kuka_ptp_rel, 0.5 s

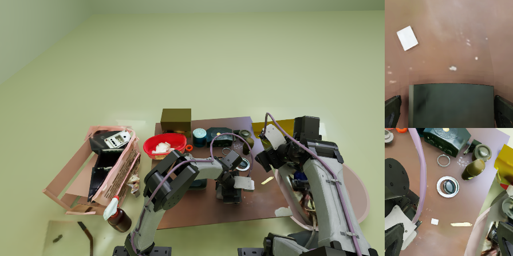R joints -12 67 70 -59 -19 -40, 292 -231 259, 59 22 -78, 52 -84 15, 89. L joints -49 120 75 -24 22 45, 247 -150 20, -7 -50 -86, -99 14 0, 88. Camera -122 32 818, 70 2 -72, 1 -100 -1

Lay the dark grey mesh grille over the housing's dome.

R: GRIP(89.6)
L: PTP_REL {A1 -0.14, A2 0.11, A3 -0.03, A4 0.07, A5 -0.05, A6 -0.16}
L: GRIP(86.5)
